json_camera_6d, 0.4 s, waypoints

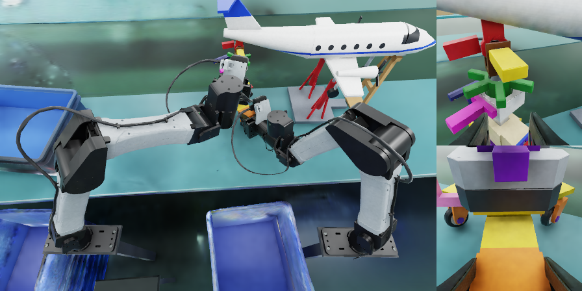R 104 -117 816, -46 -60 65, 87 -42 23, 50. L 55 -208 659, 25 -78 58, 97 22 -13, 32. Camera 714, -1 -49 -87
{"right": {"position": [0.104, -0.117, 0.816], "rotation": [-0.138, -0.680, -0.721, 0.875, -0.425, 0.233], "gripper": 0.050}, "left": {"position": [0.055, -0.208, 0.659], "rotation": [0.026, -0.589, -0.808, 0.968, 0.216, -0.127], "gripper": 0.032}}

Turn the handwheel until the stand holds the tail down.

{"right": {"position": [0.104, -0.117, 0.816], "rotation": [-0.139, -0.680, -0.720, 0.876, -0.424, 0.232], "gripper": 0.063}, "left": {"position": [0.047, -0.202, 0.657], "rotation": [0.026, -0.587, -0.809, 0.960, 0.241, -0.144], "gripper": 0.032}}
